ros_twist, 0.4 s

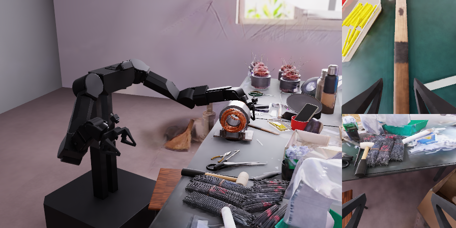R 609 -498 156, 93 3 -38, 4 -100 0, 99. L 797 371 36, 58 -6 -81, -23 -97 -9, 47. Base. Camera 1484 -1524 789, -51 79 -34, 84 54 0

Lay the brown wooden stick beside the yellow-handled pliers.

right_twist: {linear: {x: 0.000, y: 0.000, z: 0.000}, angular: {x: 0.00, y: 0.00, z: 0.00}}
right_gripper: {position: 0.099}
left_twist: {linear: {x: 0.006, y: -0.001, z: -0.016}, angular: {x: 0.00, y: -0.01, z: 0.00}}
left_gripper: {position: 0.048}
cmd_vel: {linear: {x: 0.000, y: 0.000}, angular: {z: 0.000}}
